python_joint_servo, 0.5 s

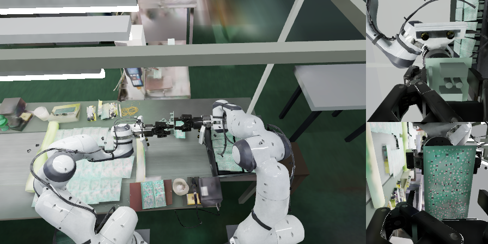R joints 5 37 5 -105 96 99 -55, 604 59 227, 0 100 0, -1 0 100, 88. L joints 59 56 -64 -118 -53 124 44, 563 67 228, 0 -100 0, 0 0 -100, 60. Camera -88 40 1250, 57 -3 -82, -4 -100 0
right.servo_j([0.094, 0.646, 0.090, -1.831, 1.672, 1.732, -0.959])
right.gripper.move(0.088)
left.servo_j([1.024, 0.986, -1.114, -2.065, -0.924, 2.169, 0.763])
left.gripper.move(0.060)

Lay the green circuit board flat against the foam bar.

right.servo_j([0.101, 0.652, 0.097, -1.824, 1.686, 1.744, -0.960])
right.gripper.move(0.044)
left.servo_j([1.025, 0.985, -1.114, -2.066, -0.924, 2.170, 0.762])
left.gripper.move(0.020)
